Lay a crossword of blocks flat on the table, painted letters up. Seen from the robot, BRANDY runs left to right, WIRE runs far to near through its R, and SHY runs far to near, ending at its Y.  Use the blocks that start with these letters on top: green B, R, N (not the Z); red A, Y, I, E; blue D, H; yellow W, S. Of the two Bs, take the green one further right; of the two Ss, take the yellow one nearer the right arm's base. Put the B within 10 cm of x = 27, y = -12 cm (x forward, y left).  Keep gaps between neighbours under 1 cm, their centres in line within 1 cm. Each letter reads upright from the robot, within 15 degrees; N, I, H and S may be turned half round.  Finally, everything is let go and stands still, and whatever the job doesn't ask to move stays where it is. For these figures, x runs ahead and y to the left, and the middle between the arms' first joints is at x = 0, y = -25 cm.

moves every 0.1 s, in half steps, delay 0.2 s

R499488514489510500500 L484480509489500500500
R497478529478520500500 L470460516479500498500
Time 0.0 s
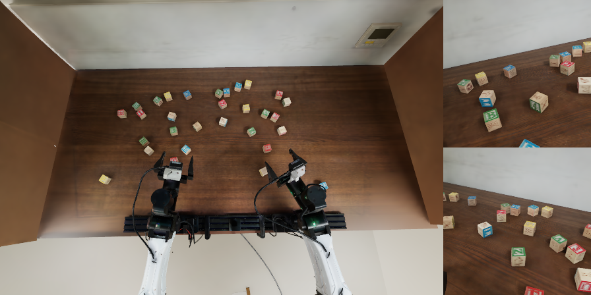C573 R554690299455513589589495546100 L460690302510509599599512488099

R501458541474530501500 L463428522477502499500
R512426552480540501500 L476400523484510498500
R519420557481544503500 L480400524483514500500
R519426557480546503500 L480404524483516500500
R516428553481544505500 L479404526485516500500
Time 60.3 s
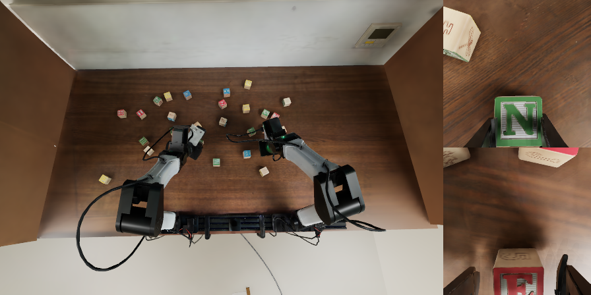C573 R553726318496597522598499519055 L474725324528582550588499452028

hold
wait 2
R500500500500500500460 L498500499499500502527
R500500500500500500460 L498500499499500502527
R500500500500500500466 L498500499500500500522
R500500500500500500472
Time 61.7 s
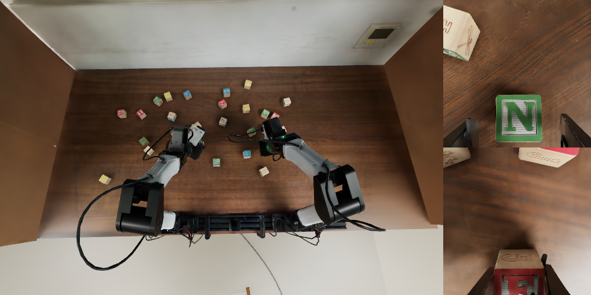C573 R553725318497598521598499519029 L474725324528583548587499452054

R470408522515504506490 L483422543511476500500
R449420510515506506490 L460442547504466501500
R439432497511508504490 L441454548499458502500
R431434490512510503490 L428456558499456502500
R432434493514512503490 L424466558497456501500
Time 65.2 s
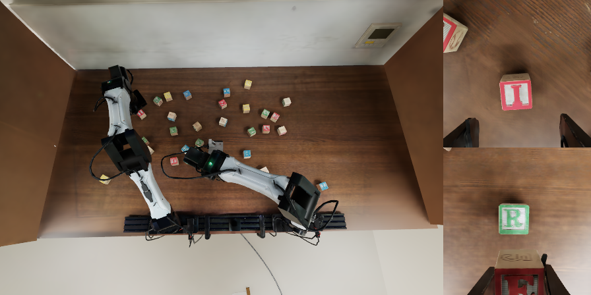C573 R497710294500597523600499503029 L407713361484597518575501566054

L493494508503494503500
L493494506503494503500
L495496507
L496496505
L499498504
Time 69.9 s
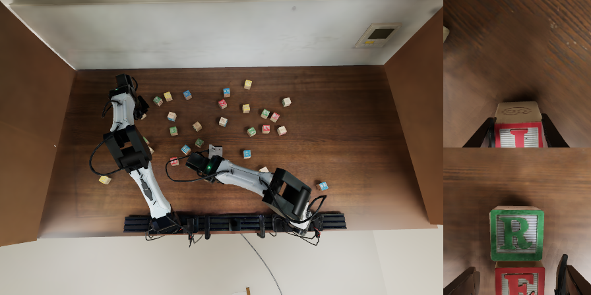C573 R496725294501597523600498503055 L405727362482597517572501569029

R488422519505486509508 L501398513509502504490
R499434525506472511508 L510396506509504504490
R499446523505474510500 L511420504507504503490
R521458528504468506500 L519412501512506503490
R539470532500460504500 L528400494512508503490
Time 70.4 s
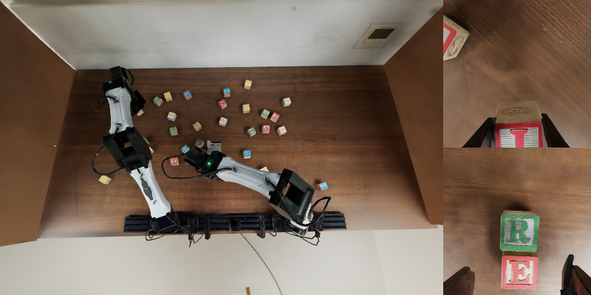C573 R496717297500597524600498509062 L405717362482597515572503569029

R556472539499452502500 L547386480512512503490
R559470542501448503500 L563376475514516503490
R533474526500458504500 L554398483514516503490
R532480521500456504500 L559428476510518502490
R537484525499452504500 L564456463506518500490
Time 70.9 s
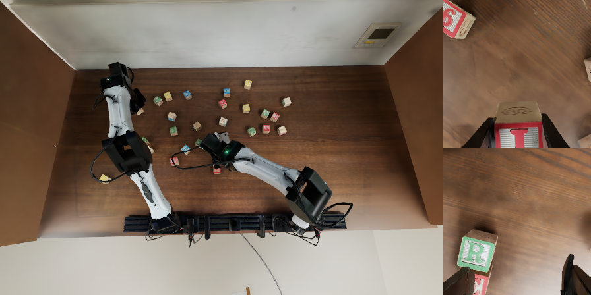C573 R507713306494597523595498532062 L411704358482597518575502566029

R553484536499448504500 L575466456506520500490
R555482541500444504500 L583456457510522502490
R551482539502440507500 L583450459510522502490
R548484536502438507500 L579452458510522502490
R546484535502438507500 L576458459511522500490
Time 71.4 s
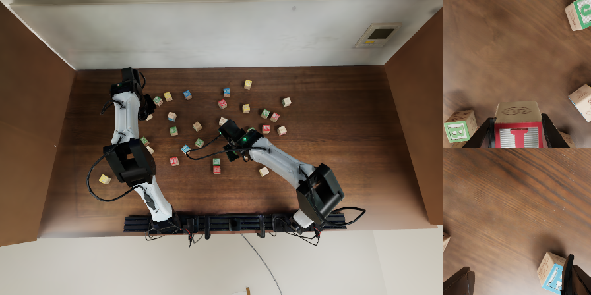C573 R518713314491598519585498552062 L423704350484597517581503559029

R546482535502438507500 L578466455511520500490
R546482535502436507500 L578466455511520500490
R544482541502436507500 L578468455511520500490
R539480549503436510500 L577470457511520500490
R537484553505438510500 L575474456509518499490
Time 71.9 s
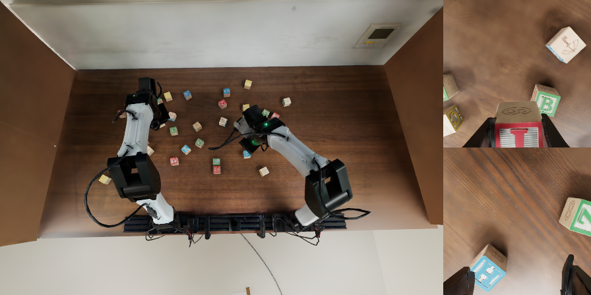C573 R534713323486598512562500578062 L439703339487597519588503547029

R538488551505438510500 L576476455509518499490
R540488552503438510500 L573478456509516499490
R539486554505438510500 L573480456509516499490
R541486555506438511500 L571480455511514500490
R543486555506438511500 L571484455511514500490
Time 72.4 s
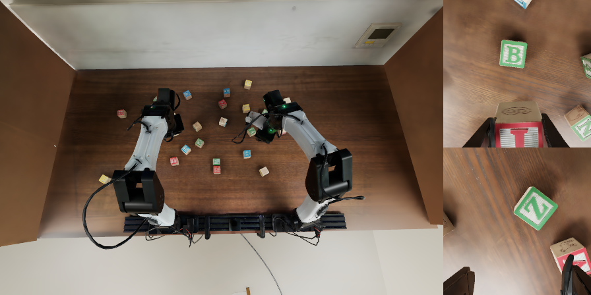C573 R546713332482598505537502593062 L452704330490597520593503536029

R543488555507440509500 L570486454511514500490
R522490543507454509500 L567488455509512499490
R501490524507470509500 L568488453509512499490
R487490512505482510500 L567490455509512499490
R486488509505490510500 L567490455509512499490
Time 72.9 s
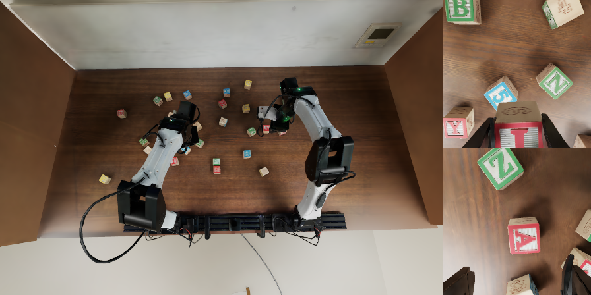C573 R557712341481598498508503600062 L467705320492597521597502524029

R486490509503496510500 L567492455510512497490
R487490510503498510500 L567494455510512497490
R489492506502498507500 L543488472510506497490
R494496504 L538488474510504497490
L537488476510504497490
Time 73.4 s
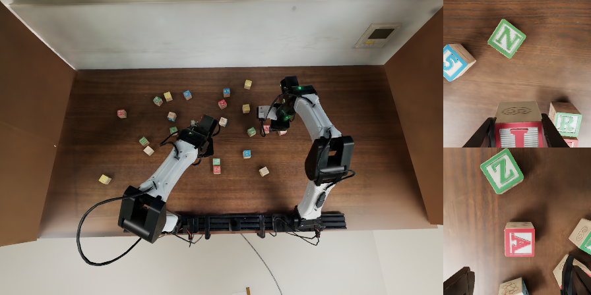C573 R555711342478598499502501600062 L481708310495598521599503512029

L541490471510506497490
L528486483510504497490
L520486486508502497490
L520484488508502497490
L522486487508502497490
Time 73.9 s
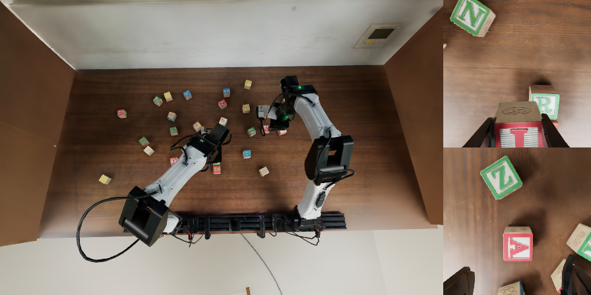C573 R555711343476597499501502600062 L488709305495597522600503508029

L520488486508502497490
L517488489508502497490
L515488489508502497490
L517488489508502497490
L515488489508504497490
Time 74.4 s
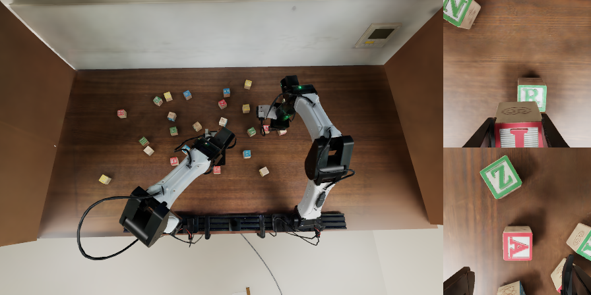C573 R555711343476597499501502600062 L492710303496597522600503506029

L511486494508502497490
L505484498507500498490
L503484499508500497490
L503484499508500497490
L503484499508500497490
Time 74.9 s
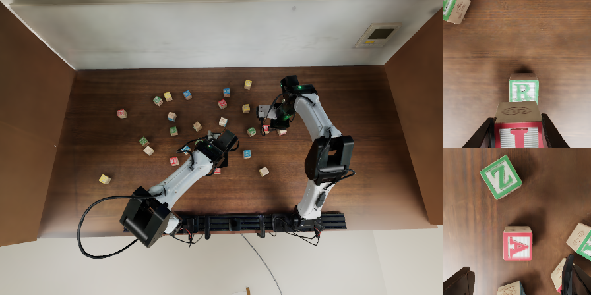C573 R555711343476597499501502600062 L494710301496597523600503505029

L503482499508500497490
L502484501507500498490
L502490501
hold
hold
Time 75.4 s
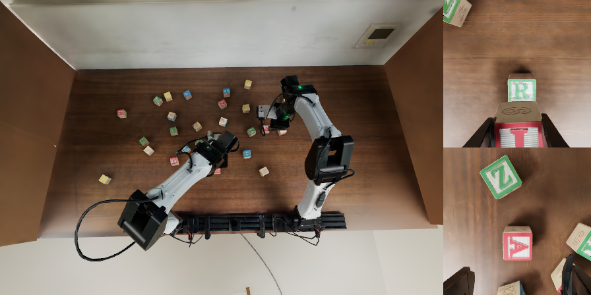C573 R555711343476597499501502600062 L494709301497597525600501504029

hold
hold
R499510497 L500508522
R498518495 L500518545
R497530492 L500530556
R495542485 L498540559
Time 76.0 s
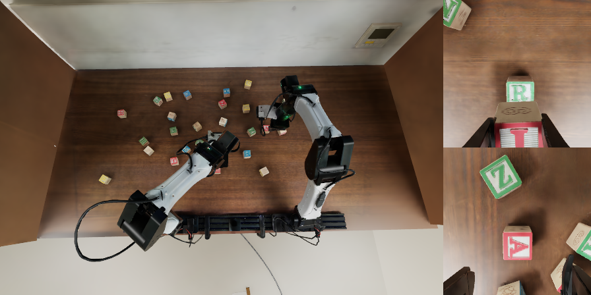C573 R555711343476597499501501600062 L495709303498596527600501505029

R495552479494502500500 L504540555
R496556477494502500500 L507542552498506499490
R496544477492500499500 L508530535496506499490
R495542479492500499500 L507530520496506499490
R496540483494500500500 L508530512497506497490
